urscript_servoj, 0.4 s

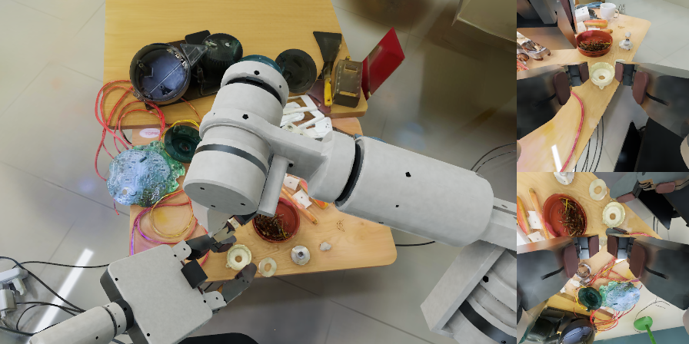R joints 147 -94 15 72 53 -95 34, 461 -128 81, 1 -1 -100, -56 83 -1, 22. L joints -74 -96 147 -90 11 35 5, 404 -138 32, 40 -68 -61, -87 -50 0, 59. Torso joints 24. Base. Camera 235 -67 813, 42 -15 -90, -10 -99 12
servoj([2.5650, -1.6332, 0.2594, 1.2598, 0.9184, -1.6495, 0.5918]) # right
rq_move(200) # right
servoj([-1.2867, -1.6798, 2.5633, -1.5782, 0.1996, 0.6056, 0.0915]) # left
rq_move(108) # left
set_torso([0.024])
set_base([0.000, 0.000, 0.0000])

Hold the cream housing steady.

servoj([2.4660, -1.5909, 0.2719, 1.4315, 0.8474, -1.7099, 0.6670]) # right
rq_move(201) # right
set_base([0.000, 0.000, -0.0004])
